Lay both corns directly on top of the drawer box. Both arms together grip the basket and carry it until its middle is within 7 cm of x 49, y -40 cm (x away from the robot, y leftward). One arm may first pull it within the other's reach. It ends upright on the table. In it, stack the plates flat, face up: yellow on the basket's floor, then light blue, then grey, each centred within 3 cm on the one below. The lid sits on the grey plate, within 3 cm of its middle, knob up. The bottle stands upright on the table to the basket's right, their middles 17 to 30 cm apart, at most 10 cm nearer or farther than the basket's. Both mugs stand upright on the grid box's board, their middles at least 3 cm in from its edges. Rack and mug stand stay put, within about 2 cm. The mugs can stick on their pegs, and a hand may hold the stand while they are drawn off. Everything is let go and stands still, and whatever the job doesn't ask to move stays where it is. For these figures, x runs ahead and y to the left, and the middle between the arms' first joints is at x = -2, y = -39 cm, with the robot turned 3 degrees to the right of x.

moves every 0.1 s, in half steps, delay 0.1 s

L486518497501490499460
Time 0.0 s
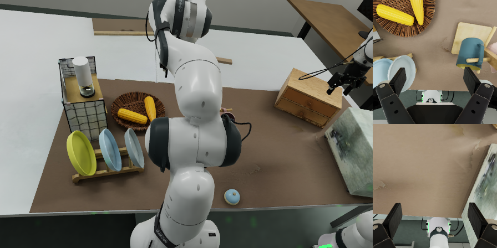C547 R691653455499600496599502517087e715608344 L516658448499600494599501512088e523612336

L473538496503482497460
L459560494507470496460
L450572488510462493470
L457566481510464493484
L457566475511462491500
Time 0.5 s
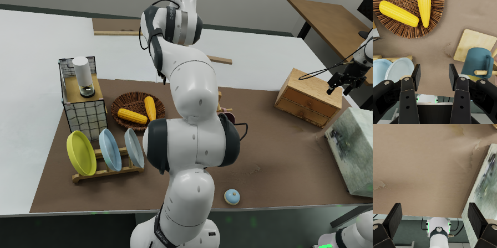C547 R691653455499600496599502517087e715608344 L510667450501600495597501525046e522612335

L459566474511460491500
L466560475511462491500
L463564475511460491500
L461566477511460491500
L466560478511462491500
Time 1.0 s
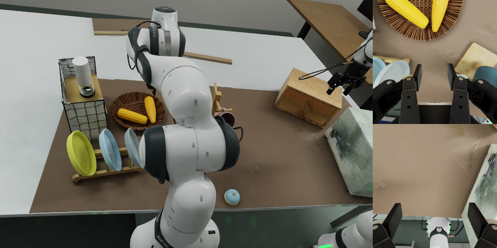C547 R691653455499600496599502517087e715608344 L500680448504600500589496546043e520610330

L463564478511462491500
L459566480513460493500
L463558481513462493500
L461560479511460491500
L460562481513458490500
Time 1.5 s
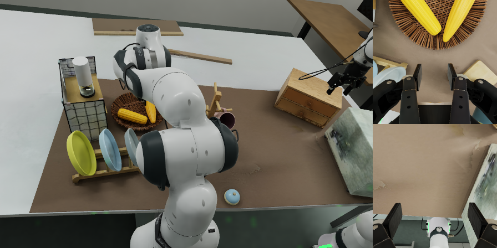C547 R691653455499600496599502517087e715608344 L491693446507600506576491564043e519609327

L464556482513462493500
L461560482513462493500
L460562484513460493500
L464556485511462491500
L459558485510460493500
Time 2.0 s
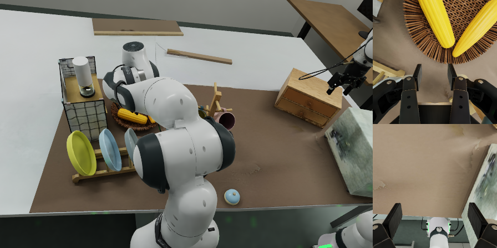C547 R691653455499600496599502517087e715608344 L481707443509599514557483580043e517609326

L460556489510462493500
L462554494511464494500
L472544498508472494500
L476536499507476496500
L480530500507478496500
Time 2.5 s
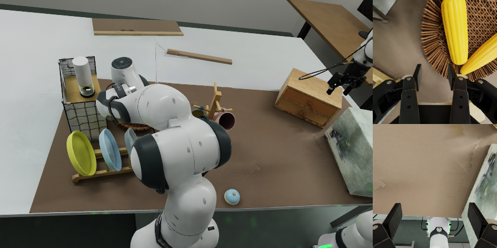C547 R691653455499600496599502517087e715608344 L474716441508598519542479588043e516610327

L482524502506480497500
L484522502506484497500
L484518502506486497500
L486516503506486497500
L486516503506486497500
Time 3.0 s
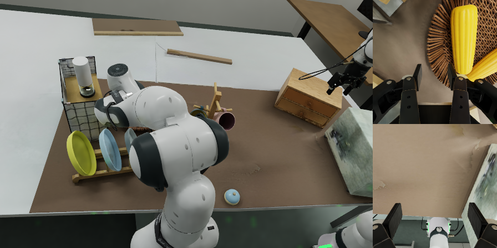C547 R691653455499600496599502517087e715608344 L471721441508597522534477591043e515610329

L487514502504486499500
L489512503504488499500
L493508504504490499500
L496504504504494499500
L497500503504494499500
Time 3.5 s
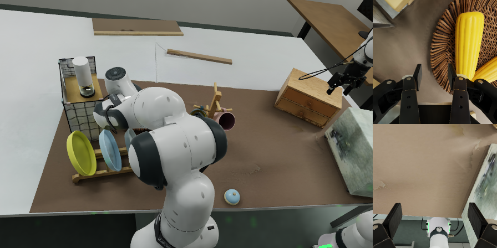C547 R691653455499600496599502517087e715608344 L470724440508597523529476592043e514611330

L497498503503496500500
L497498503
L499498504
hold
hold
hold
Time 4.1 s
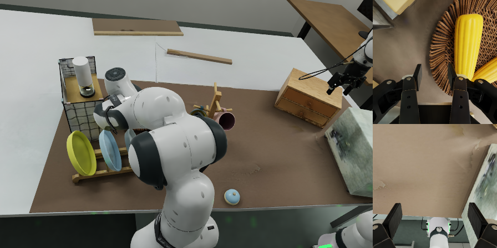C547 R691653455499600496599502517087e715608344 L469724441507597524528475593043e514611330

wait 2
L503514503
L504530507501498499500
L506542511
L507548515
L507544518
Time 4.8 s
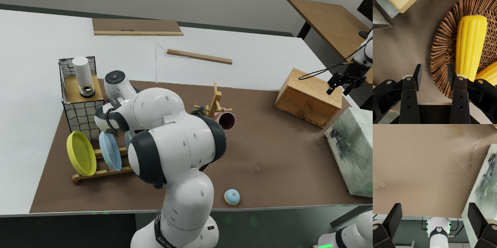C547 R691653455499600496599502517087e715608344 L469727441507597525525474593043e514611331

L507536518
L506528517
L506522517
L505520515501506501500
L505520515501506501500
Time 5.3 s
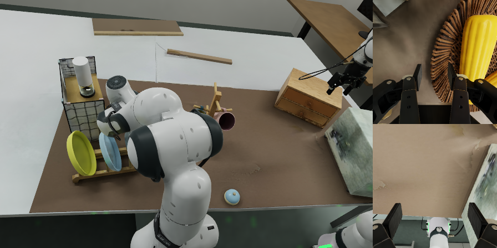C547 R691653455499600496599502517087e715608344 L470733442507597525524474594043e513613335

L505520515501506501500
L506514514501508501500
L507510513501508501500
L506504511501508501500
L506502511503506500500
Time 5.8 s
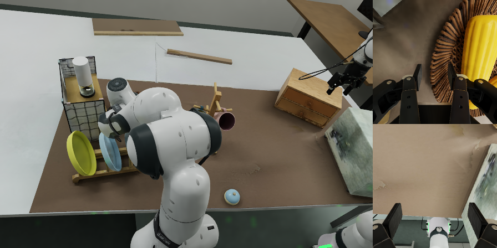C547 R691653455499600496599502517087e715608344 L470736443507597525524474594043e513613337

L504502510503506500500
L504502510501508501500
L504502507500506500500
L504502507
L500500506
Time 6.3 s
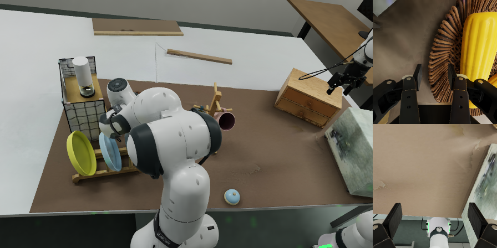C547 R691653455499600496599502517087e715608344 L471736444507596525526474593043e513614337

L499500504
hold
hold
hold
hold
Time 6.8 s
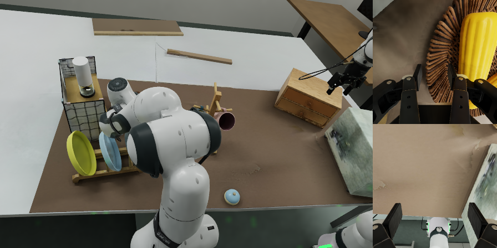C547 R691653455499600496599502517087e715608344 L470736444507596526527473593043e513614338

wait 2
L500498497500500500460
L500498497500500500460
L500498497500500500460
L500498497500500500471
L500500497500500500480
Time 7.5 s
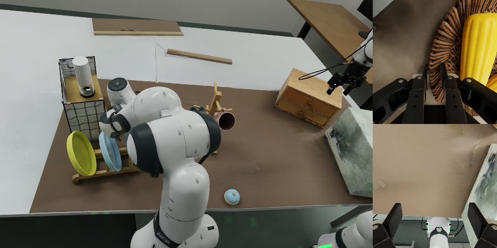C547 R691653455499600496599502517087e715608344 L470736445507596526527473593021e513614338

L501500496500500500480
L501500496500500500480
hold
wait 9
R482512505500502503460 L512500514500506500490
R463524512500504506460 L523500531500514500490
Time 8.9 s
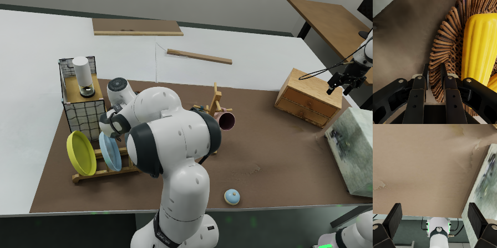C547 R691653455499600496599502517086e715608344 L470736444507596526527473593021e513614338

R440538519502506510460 L533500546500518500490
R421550527500508514474 L542502557499522499490
R416554527502508516491 L542504563499522499490
R414554528502508516500 L538510564497522500490
R416552527502510516500 L537512566497522500490
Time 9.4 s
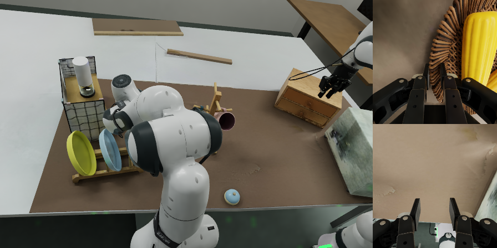C547 R681660459493600496599507515042e714609347 L476734449509596526535472589019e513614339

R414552526502510516500 L535514564496522499490
R437536520502508513500 L526516553496516499490
R437538520502508513500 L528516552496516499490
R431538522502510516500 L531518552496518501490
R421544524500510517500 L536516555496520501490
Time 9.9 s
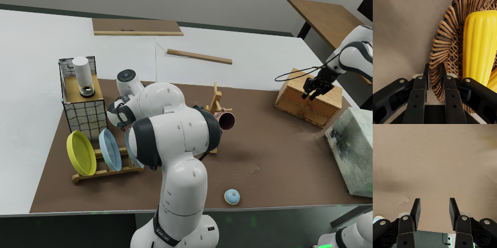C547 R668669463486599497598514511042e712610350 L481734456512596525544472586019e513616343

R437536520502508513500 L531518546496518501490
R434540520502508513500 L532518545496518501490
R430542521500508514500 L533518546496520501490
R421546524500510517500 L538518547496522501490
R437536520500508511500 L530518543496518501490
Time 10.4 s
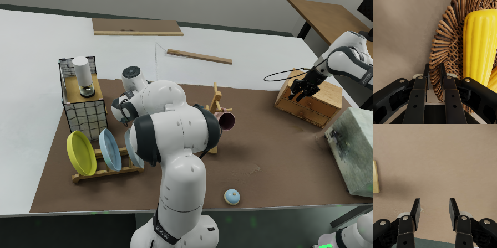C547 R654677467477597498597523507042e710611355 L487733462515596525552471580018e513618347

R435538521500508511500 L532518542494518503490
R430538524500510514500 L533518543494520503490
R420542525500510517500 L539518546494522503490
R437534520500508514500 L530520538494518503490
R435538521502508513500 L532520539494520503490
